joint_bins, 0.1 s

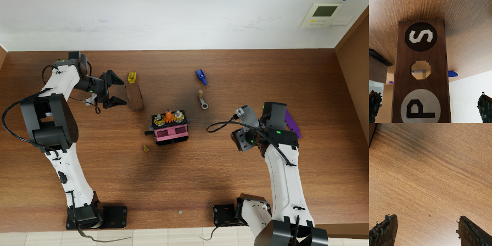R joints -12 63 45 -47 -18 -33, 257 -247 144, 45 21 -86, 43 -90 0, 56. L joints 8 128 102 -59 47 -93, 458 193 99, 16 -71 -68, 98 18 4, 90. Camera -46 -36 878, 43 -2 -90, -2 -100 2

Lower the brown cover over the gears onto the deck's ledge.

128 128 128 128 128 128 154 128 128 128 128 128 128 248
